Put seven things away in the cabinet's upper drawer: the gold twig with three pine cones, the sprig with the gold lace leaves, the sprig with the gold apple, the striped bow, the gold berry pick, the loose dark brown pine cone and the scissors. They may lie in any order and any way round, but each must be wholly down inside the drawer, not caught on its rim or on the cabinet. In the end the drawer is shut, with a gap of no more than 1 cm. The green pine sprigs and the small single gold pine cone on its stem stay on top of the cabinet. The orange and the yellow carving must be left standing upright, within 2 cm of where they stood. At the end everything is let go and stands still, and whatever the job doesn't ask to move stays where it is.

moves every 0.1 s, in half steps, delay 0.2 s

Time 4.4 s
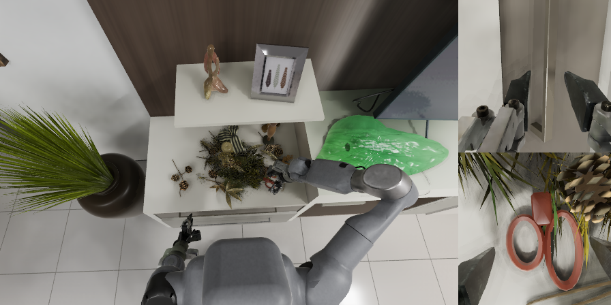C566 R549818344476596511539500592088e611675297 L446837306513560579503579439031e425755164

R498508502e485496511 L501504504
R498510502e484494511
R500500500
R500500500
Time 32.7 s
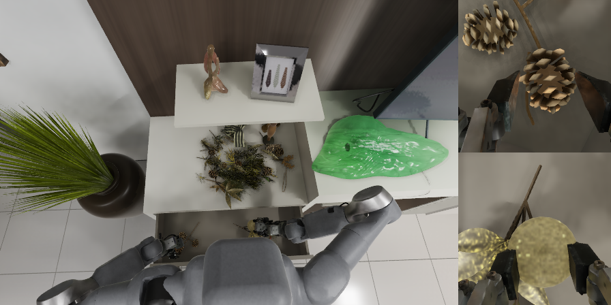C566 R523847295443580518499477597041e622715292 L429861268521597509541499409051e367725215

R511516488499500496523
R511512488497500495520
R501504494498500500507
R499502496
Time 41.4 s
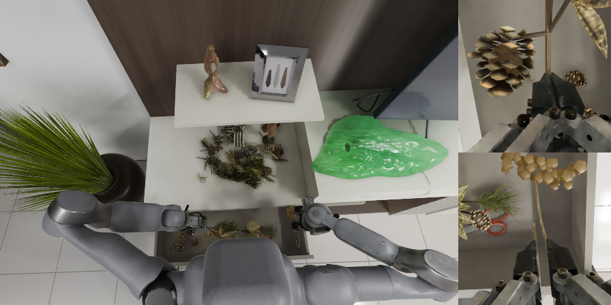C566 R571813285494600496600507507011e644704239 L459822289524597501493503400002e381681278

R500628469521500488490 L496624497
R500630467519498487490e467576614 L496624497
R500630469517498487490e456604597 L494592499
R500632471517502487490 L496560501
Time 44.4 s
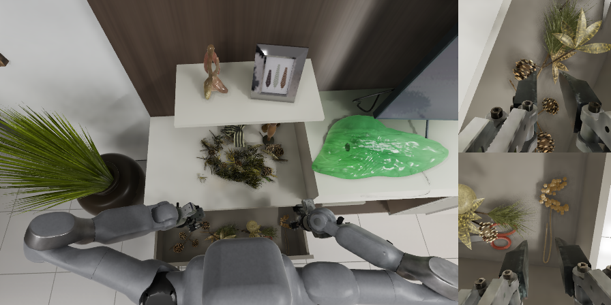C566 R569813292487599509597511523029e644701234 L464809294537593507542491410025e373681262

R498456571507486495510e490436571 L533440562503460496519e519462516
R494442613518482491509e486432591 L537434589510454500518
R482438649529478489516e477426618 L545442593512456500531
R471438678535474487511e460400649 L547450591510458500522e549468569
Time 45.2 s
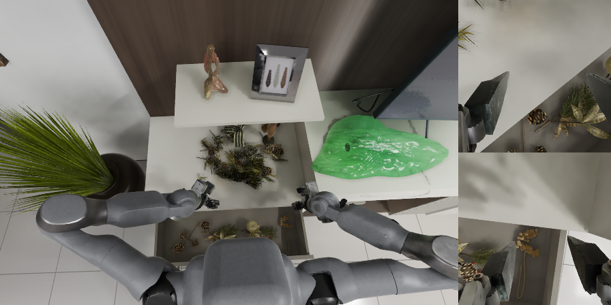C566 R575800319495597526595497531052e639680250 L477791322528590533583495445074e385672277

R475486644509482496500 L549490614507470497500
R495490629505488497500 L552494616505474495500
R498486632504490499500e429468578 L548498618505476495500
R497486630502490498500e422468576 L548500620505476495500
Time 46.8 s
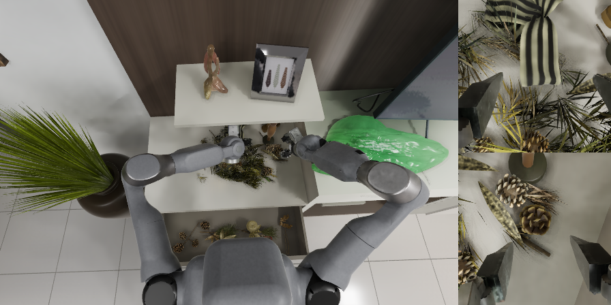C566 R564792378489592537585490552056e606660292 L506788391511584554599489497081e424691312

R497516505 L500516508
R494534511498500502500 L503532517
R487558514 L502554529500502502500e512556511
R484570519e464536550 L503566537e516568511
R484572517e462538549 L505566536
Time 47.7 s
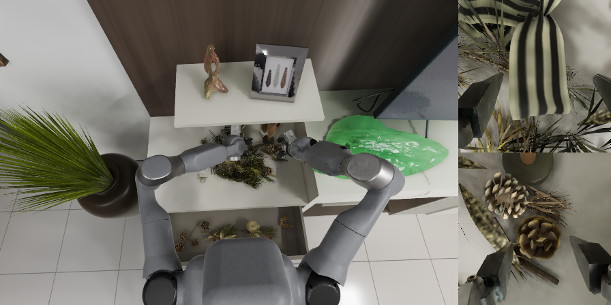C566 R562808384489593536585490551056e599669303 L509805400512584553599489496081e430704315

R493518503 L498514510e502522500
R494508501500500502460 L501504504500500498460
R494504501500500502460 L500500502500500500460
R496502499500500500460 L498500502500500500460
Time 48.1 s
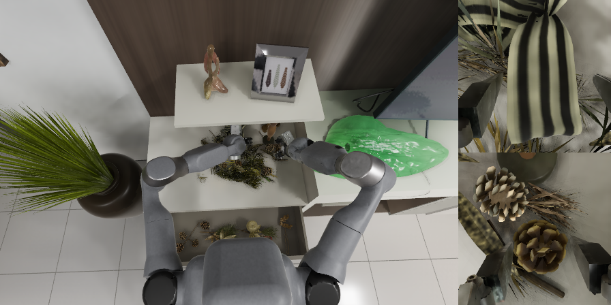C566 R561813386489593536585490551051e597673306 L509809403512584553599489496076e432709316

R496502499498500500462 L500500500500500500460
R496502497498500500462 L500500500500500500460
R496502499500500500462 L498500500500500500460
R496488497 L498486500
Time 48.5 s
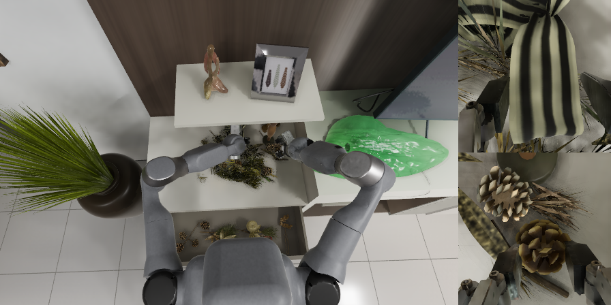C566 R561813386489593536585491551039e597673306 L509809403512584553599489496061e432709316

R496474497 L500472500
R501442494 L502444498
R503422486 L504428493
R504428482 L504416480
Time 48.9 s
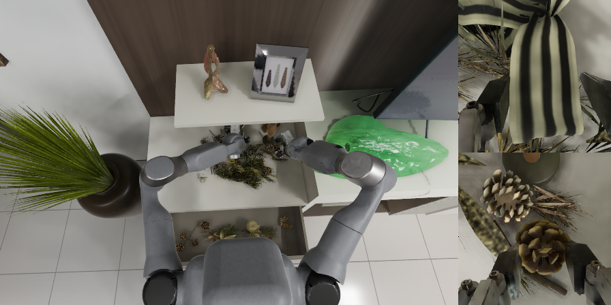C566 R560810385489593535585491552039e597671305 L508806403511584553599489496060e431707316

R504444478 L507416465
R505470485 L509432465e471482490
R503488495 L510446471e475496493
R504498499e487488502 L507474483
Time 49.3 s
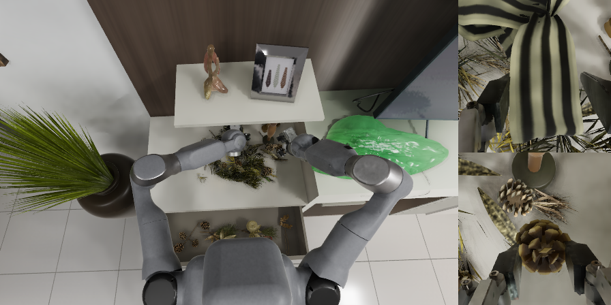C566 R560798382489593536585491552039e600663299 L508790398511584553599489497060e426699314

R506500499e487490502 L507492493
R504498501
R504498501
hold
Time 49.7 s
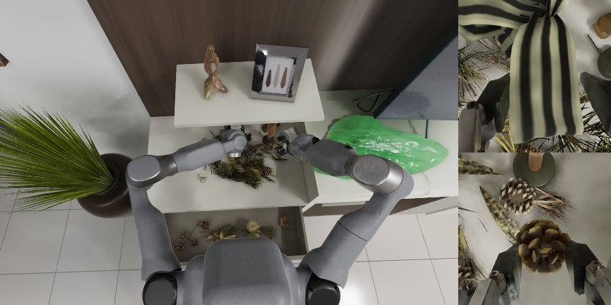C566 R560798381489593535585491551039e599662298 L509786396512584553599489496060e424699313

hold
hold
hold
hold
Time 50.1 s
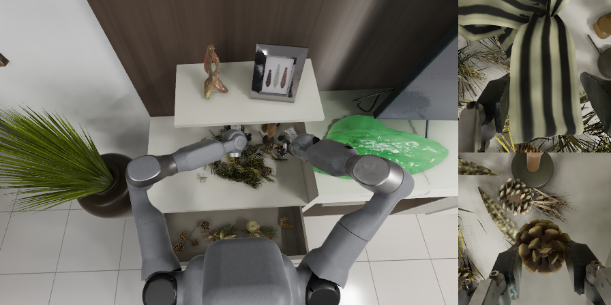C566 R561798381489593536585490551039e599661298 L509786396512584553599489496060e423699313

hold
R496502477500494502490 L491498476500506500490
R493504452500490502490 L479498453500514500490
R493508413500486500490 L459500420502524500490
R492508388500480500490 L449502396500530500490
R488510367498476502490 L447504379498532502490
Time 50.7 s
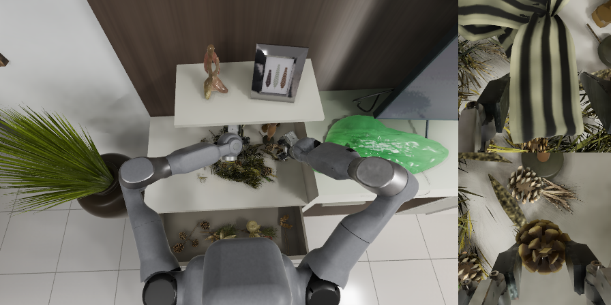C566 R560798375487593535582490556038e601660295 L506785389516584552599488489060e416698310

R488510365498476502490 L449500380500532500490
R487510361498476502490 L449502380500532500490
R487512361498478502490e553500441 L447504379500532500490
R488512367495480505490e552506445 L449502380500532500490
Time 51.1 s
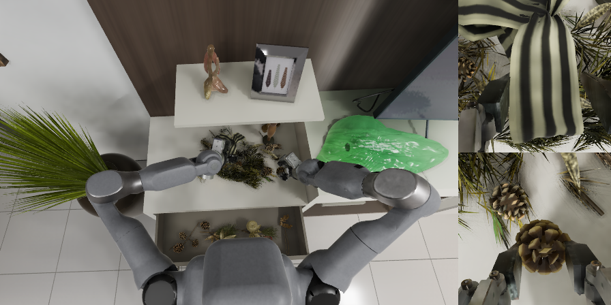C566 R558800350481593532571490569038e609656286 L495785367527584548594489467060e395695297

R486512375493480507490 L448504382498530500490e426482402
R489512390491482506490 L448508384498530500490e431484396
R491512394488484508490 L443510385500528500490
R493526405493486507490e529520477 L446514383498526498490
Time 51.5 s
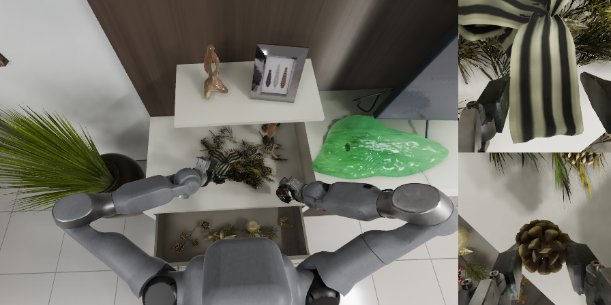C566 R556802324474593526559494580038e617656276 L484786344538583540584488446060e378694277

R493540411493490505490e532536492 L450518384497526495490
R491568433498496502490 L449522386497524495490e460522355
R494590456505500497490 L447524387497520495490e472534345
R494612468505502497490 L449526388497520493490
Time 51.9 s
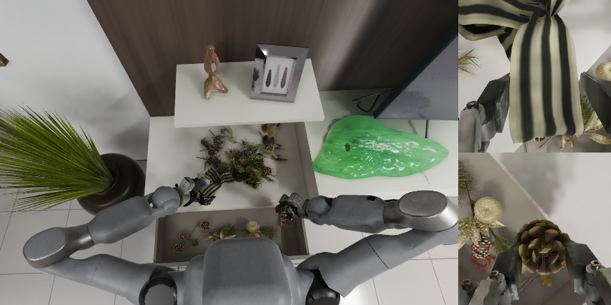C566 R554809307469593520551499586038e621661274 L473789321546583532570487430060e367698250

R494624480505504495490 L451528390498520491490
R498630487503506495490e497640565 L450528392497520493490
R495628483500502498490e487632556 L448528392497518493490
R498624487 L454534403499516494490
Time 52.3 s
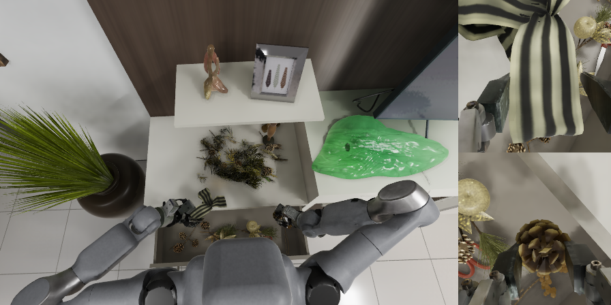C566 R554830305473593526553491584038e623682287 L461794297554581522557484419060e365708216

R500624490 L454546413499514496490
R501592494 L465572438498508502490e513474468
R501562494 L475594460499502506490e491476513
R498534498 L489612473499500506490
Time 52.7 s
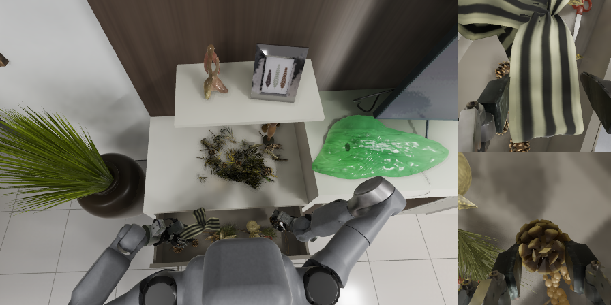C566 R554853303474593527553491584038e618704297 L453802279559579515545483412060e372712193

R498522500 L495624487499496506490
R500510502 L494630489500496508490
R500504502e483500515 L495630487500496510490
Re480498516 L493598482496500507490
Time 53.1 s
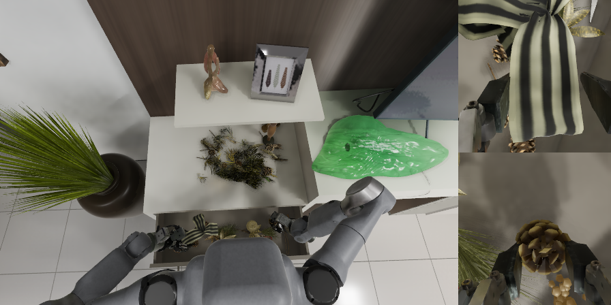C566 R554860303474593526553491584038e616710299 L451825277555581518547487413060e368708207

L484568476495504507490
L491542486
L495524495
R502500502502502500516 L496510499500500500516
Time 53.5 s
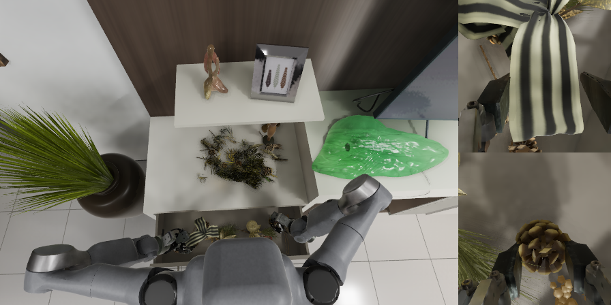C566 R553860302474593526553492584038e613710301 L451841275552583518549489413060e364703243

R500498502502502500516e485496511 L498504500500500500516
R498500498500500500514e485496513 L498502500500500500514
R501500496498498500506 L498500502500500500506
hold
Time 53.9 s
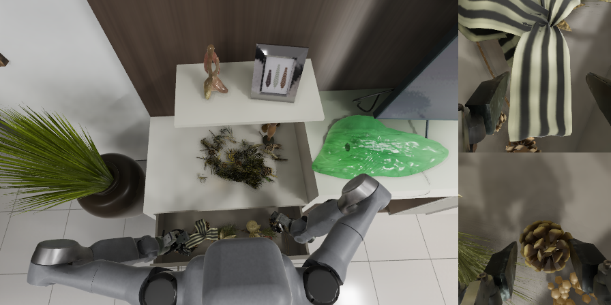C566 R554860303474593527554491584050e613710302 L451843275552584518549488413072e365704247

hold
hold
hold
hold
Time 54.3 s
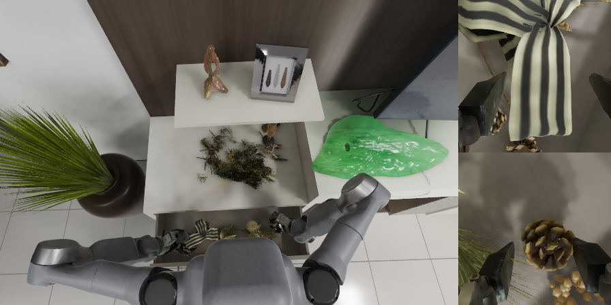C566 R554860303474593526554491584054e612709302 L450843275552584518548488413075e365704246

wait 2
R502480498 L495482497
R505458495 L489462496
R508424491 L479430494506498501500
R508398489496500497500 L471406494510498500500
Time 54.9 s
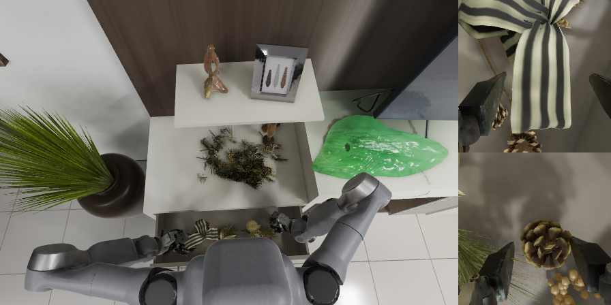C566 R554857303474593526554491584054e613706301 L449841274552584517548488413075e365704236

R498378498491500494500 L444392493520492504500e598512214
R490368510489502494500 L429394488529492508500e613460290
R487362526491502494500e515372436 L439418457529496508493
R488362530489502492500e509376426 L442436442527496507493
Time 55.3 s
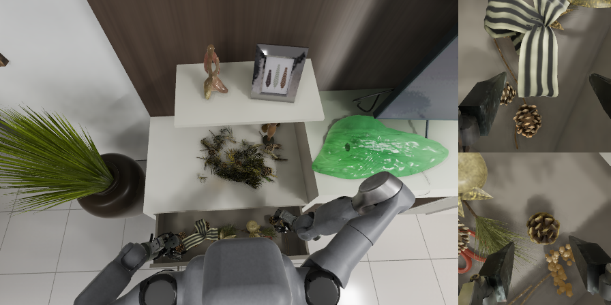C566 R556838300478595521554495584054e617687295 L441824270550583525549497413075e378707185

R491378555493506495500 L448462412527496507465e664448374
R493394576498508498500 L450482392529496510468e684466386
R506420603503514496500 L456508385525494507460
R511438620505520497500 L461522388523494507464
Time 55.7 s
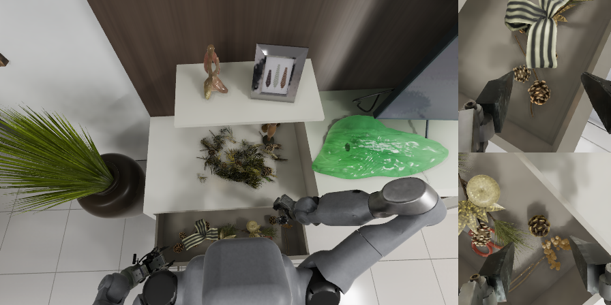C566 R555813305483598512557500582054e618665284 L430812257546577544549520415053e406696156

R511458606506516499500e462460509 L470552415519494506465e594544468
R510470584506512499500e456462514 L477578442518494504478e536560485
R512486543502506498500 L487602483520494504493
R505496515 L495624495514496503500
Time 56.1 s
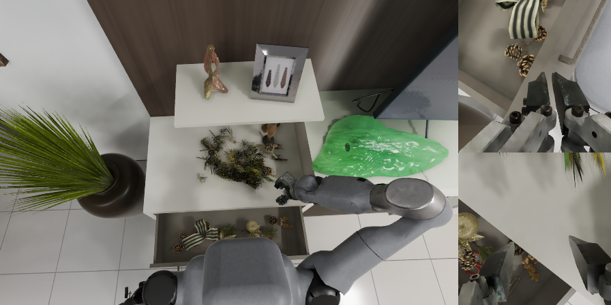C566 R555803323485598515566499575054e614657281 L424816238541572556549535420008e430696146

Re476484507 L501602504510498500500e439570520
Re471480511 L500578502506500499500e449554520
R504500501 L501544496
L500516498
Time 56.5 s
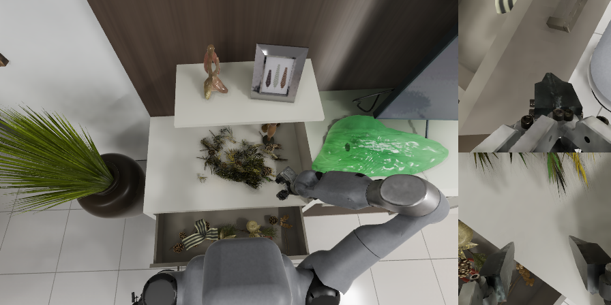C566 R556801328485598516568498573054e609653283 L422837238538564566550546427000e423712148

hold
hold
hold
hold
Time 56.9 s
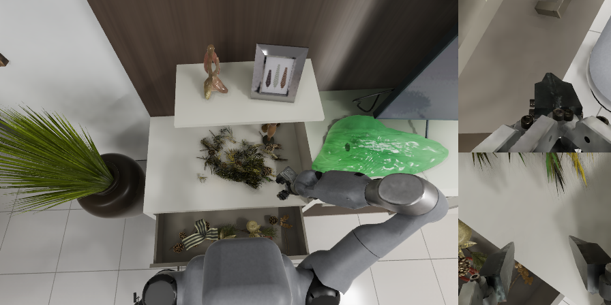C566 R557801328486598516568498573054e608652283 L422842237538564567550546427000e421716149

hold
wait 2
L500500510
L498500518
L498498538e447488522
